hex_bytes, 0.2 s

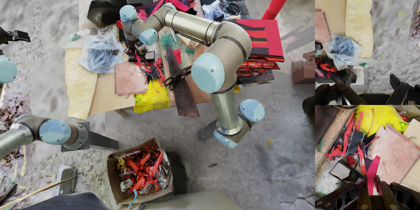R -145 938 595, -2 100 -6, -77 -6 -64, 20. L -602 629 473, -7 89 45, -99 -2 -13, 87. Camera 1043, -1 96 28, 100 1 0

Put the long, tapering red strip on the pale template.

84352A77280E7F586CFFA80080080080080080001A
